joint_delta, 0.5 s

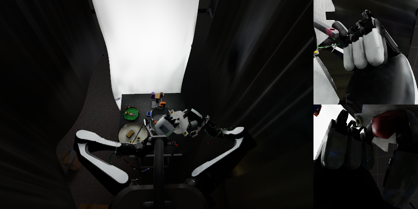R joints -64 -59 76 -12 83 40, 351 -138 212, -36 77 53, -91 -42 -1, 26, tips 40 97 68, 43 48 76, 23 76 1, 39 72 -12, 53 71 -25. L joints 30 -67 23 -16 -62 132, 326 -81 268, 33 -72 -62, 26 -56 79, 29, tips 33 -100 76, 36 -49 83, 15 -76 10, 30 -76 -4, 44 -76 -15. Camera -127 35 1157, 54 -3 -84, -4 -100 1

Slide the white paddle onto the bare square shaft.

R500500500500500500474t500500500i500500500 L483586449506522466508t500500500i500500500m500500500
